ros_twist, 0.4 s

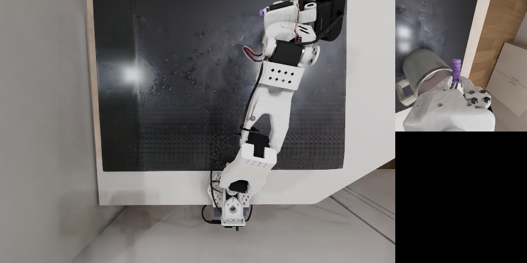R 342 -78 142, 63 -13 -77, 77 19 60, 9. Camera 163 30 553, -8 9 -99, -3 -100 -8

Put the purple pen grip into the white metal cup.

twist: {linear: {x: -0.007, y: -0.041, z: -0.001}, angular: {x: -0.52, y: 0.06, z: 0.47}}
gripper: {position: 0.000}
